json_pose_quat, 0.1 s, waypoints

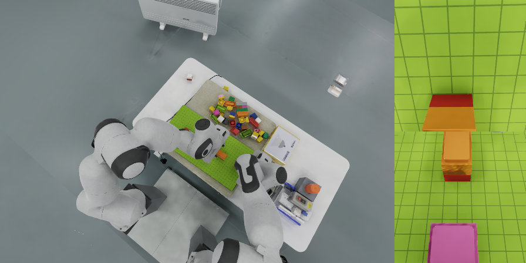R 508 -110 113, -4 41 -91, 100 6 -1, 60. L 501 46 98, 1 -41 -91, 100 3 0, 62. Camera 257 8 1267, 21 16 -96, 61 -79 0
{"right": {"position": [0.508, -0.110, 0.113], "rotation": [0.157, -0.672, -0.710, -0.139], "gripper": 0.060}, "left": {"position": [0.501, 0.046, 0.098], "rotation": [0.152, 0.680, 0.702, -0.148], "gripper": 0.062}}

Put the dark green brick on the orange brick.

{"right": {"position": [0.504, -0.141, 0.150], "rotation": [0.152, -0.668, -0.715, -0.140], "gripper": 0.062}, "left": {"position": [0.484, 0.114, 0.137], "rotation": [0.150, 0.677, 0.706, -0.142]}}
